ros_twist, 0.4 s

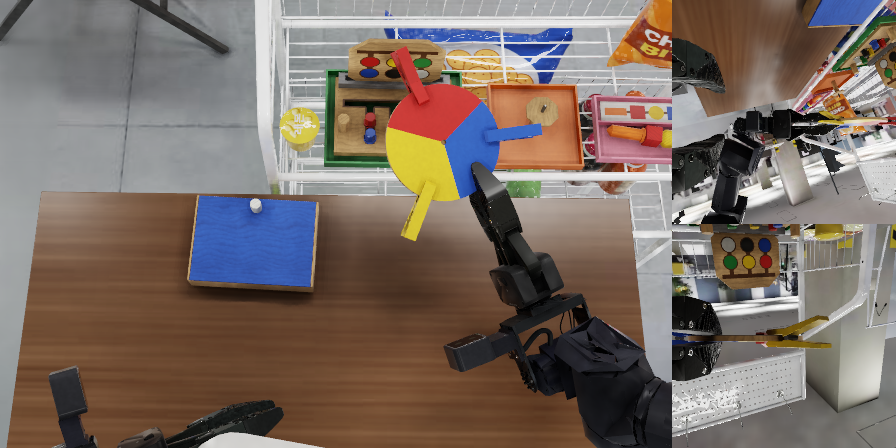R 491 -187 194, 86 40 31, -27 -15 95, 6. L 218 59 180, 39 -90 -19, -23 -30 92, 45. Camera 148 -12 1070, 31 0 -95, -2 -100 0

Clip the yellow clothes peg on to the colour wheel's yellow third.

right_twist: {linear: {x: 0.064, y: -0.109, z: -0.033}, angular: {x: -0.04, y: 0.21, z: -0.40}}
right_gripper: {position: 0.000}
left_twist: {linear: {x: 0.000, y: 0.000, z: 0.000}, angular: {x: 0.00, y: 0.00, z: 0.00}}
left_gripper: {position: 0.046}
